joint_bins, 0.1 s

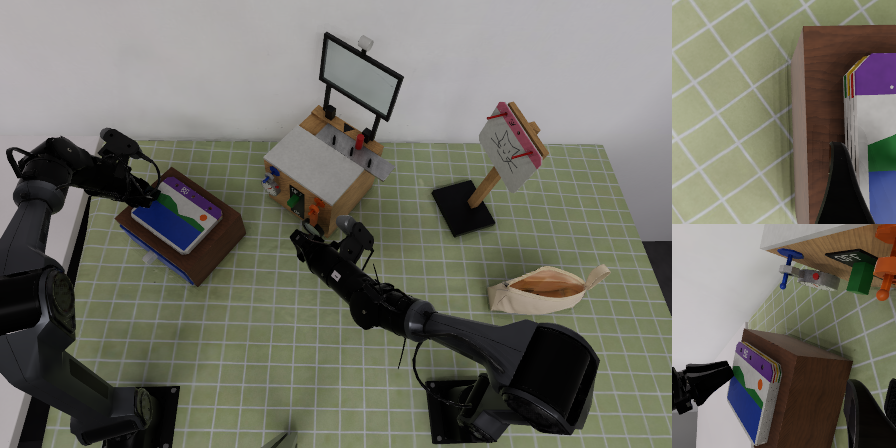R joints 53 93 -43 41 -21 38, 301 13 149, 71 55 -44, -12 -52 -85, 14. L joints 13 107 -81 -28 58 61, 413 322 134, 35 -36 -87, -57 -82 11, 30. Camera -9 4 851, 44 -8 -90, -2 -100 7

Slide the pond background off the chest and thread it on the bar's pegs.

139 143 124 128 106 147 35 126 125 132 128 126 127 77
